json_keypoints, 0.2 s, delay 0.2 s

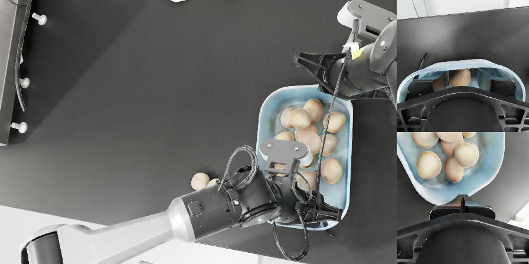R 397 -62 73, 15 60 -78, 22 75 62, 0. L 193 -16 17, 0 -1 -100, 10 100 -1, 50. Camera 172 -218 693, 19 53 -83, 12 -85 -52
{"right": {"points": [379.0, -133.6, 167.6, 395.1, -69.1, 67.2, 399.5, -54.0, 79.6]}, "left": {"points": [193.2, -15.7, 136.7, 196.0, 18.7, 16.5, 189.2, -51.3, 17.0]}}

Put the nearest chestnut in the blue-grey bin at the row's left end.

{"right": {"points": [380.2, -135.1, 160.7, 395.4, -72.0, 59.2, 400.0, -56.8, 71.4]}, "left": {"points": [192.8, -18.5, 134.8, 195.7, 16.0, 14.7, 188.4, -53.2, 14.8]}}
